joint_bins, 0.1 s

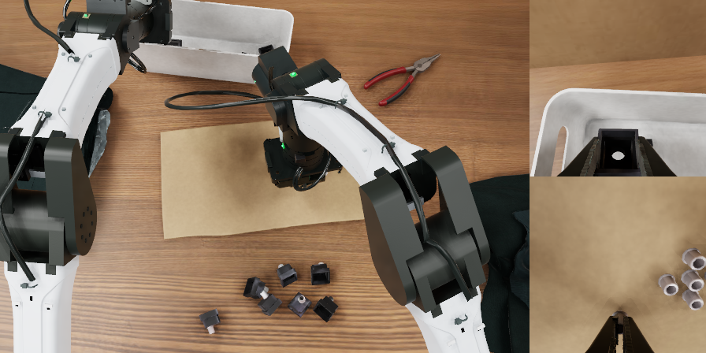R joints 28 138 111 -64 -1 15, 407 -41 27, -2 -1 -100, 21 -98 0, 7. L joints -5 145 125 -24 1 0, 659 197 113, 72 -7 -69, -9 -100 1, 23. Camera 6 -7 910, 42 2 -91, 1 -100 -2

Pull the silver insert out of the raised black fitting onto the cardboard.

128 128 128 128 128 128 55 128 128 128 128 127 127 128
